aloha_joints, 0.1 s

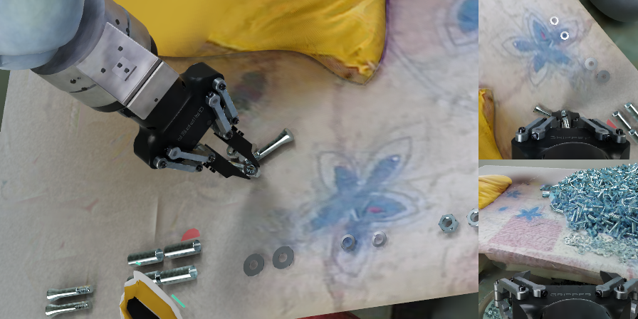R joints -112 77 72 135 20 -33 -39, 297 -330 111, 78 23 -58, 26 -96 -3, 103. L joints 128 69 -54 -79 -32 -10 42, 524 219 19, 0 0 -100, -73 68 0, 12. Camera 109 -233 710, 46 49 -74, 4 -84 -54
[2.229, 1.209, -0.941, -1.384, -0.563, -0.181, 0.733, 0.11, -1.957, 1.337, 1.264, 2.359, 0.350, -0.580, -0.682, 1.00]

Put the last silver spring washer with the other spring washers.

[2.190, 1.201, -0.944, -1.402, -0.571, -0.186, 0.752, 0.08, -1.957, 1.337, 1.264, 2.359, 0.350, -0.580, -0.682, 1.00]
